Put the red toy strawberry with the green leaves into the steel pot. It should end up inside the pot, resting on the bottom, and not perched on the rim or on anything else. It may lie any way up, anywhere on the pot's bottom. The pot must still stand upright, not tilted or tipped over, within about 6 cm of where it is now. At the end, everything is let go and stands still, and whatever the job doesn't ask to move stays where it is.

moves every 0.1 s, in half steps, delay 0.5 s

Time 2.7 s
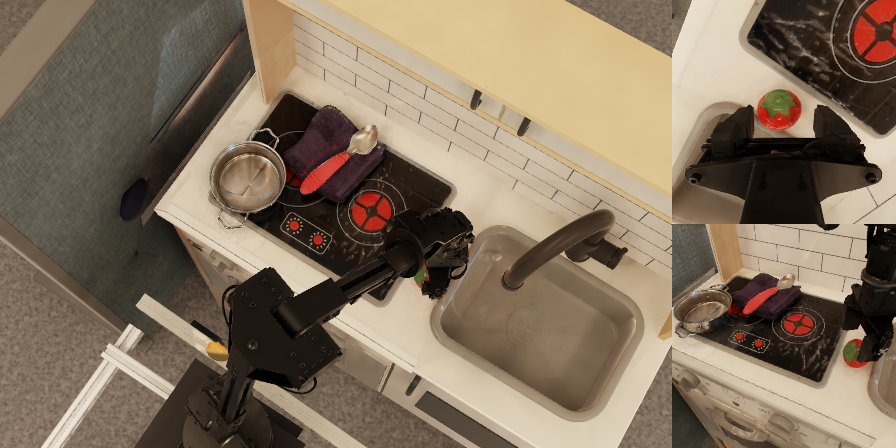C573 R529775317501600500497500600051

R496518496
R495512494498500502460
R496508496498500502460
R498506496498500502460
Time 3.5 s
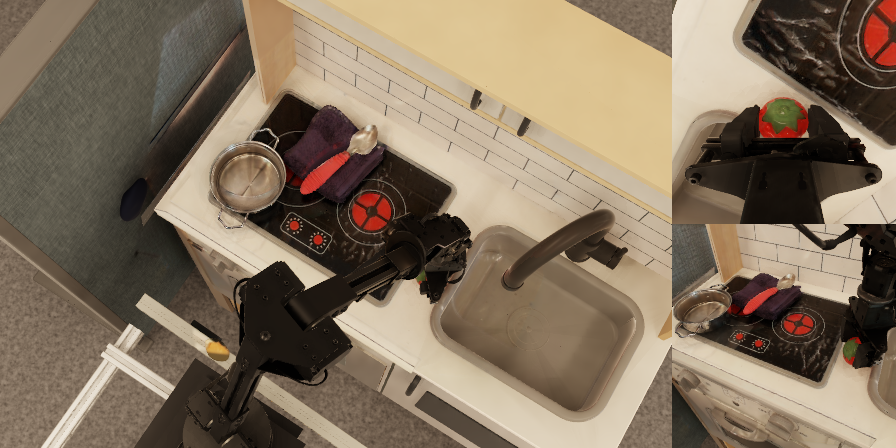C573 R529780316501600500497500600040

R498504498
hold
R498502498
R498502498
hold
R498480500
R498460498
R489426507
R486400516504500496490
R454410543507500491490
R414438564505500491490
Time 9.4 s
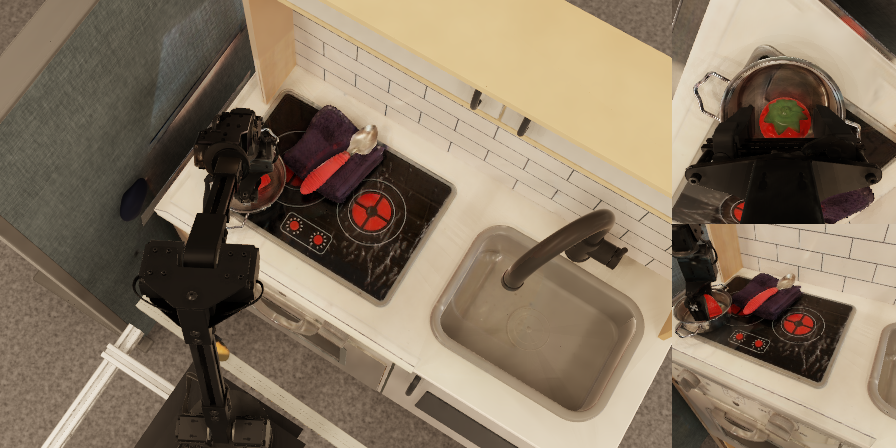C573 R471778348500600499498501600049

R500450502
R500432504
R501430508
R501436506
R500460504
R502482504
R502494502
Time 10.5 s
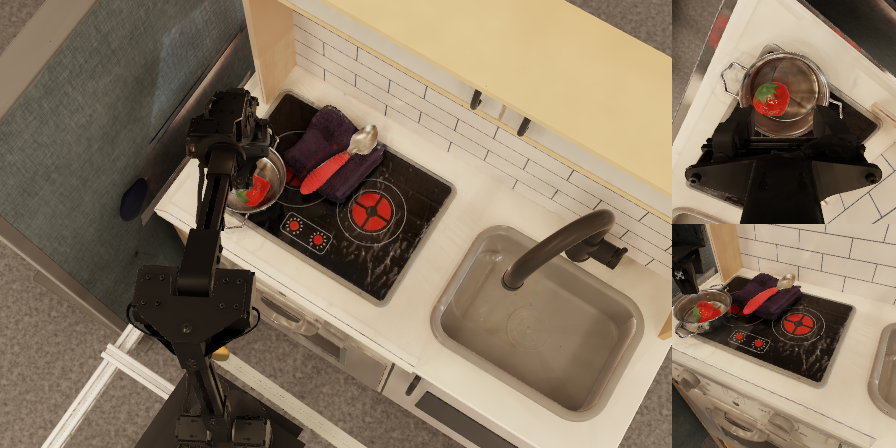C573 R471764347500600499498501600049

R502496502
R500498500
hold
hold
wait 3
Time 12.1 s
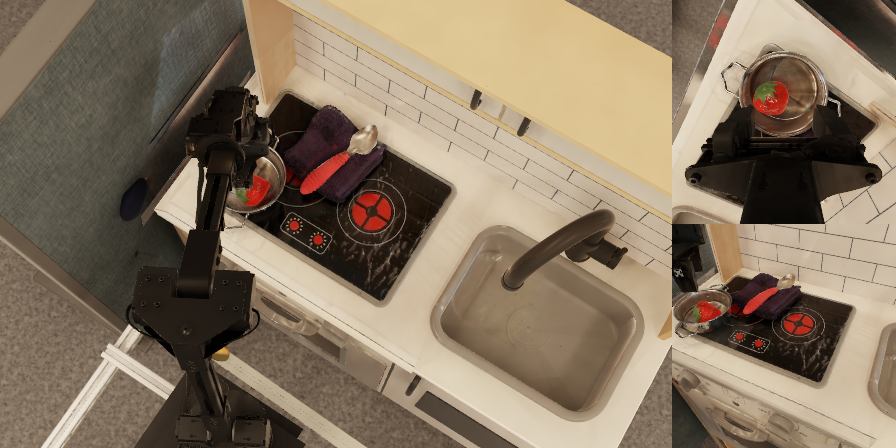C573 R471763348500600499498501600049

done
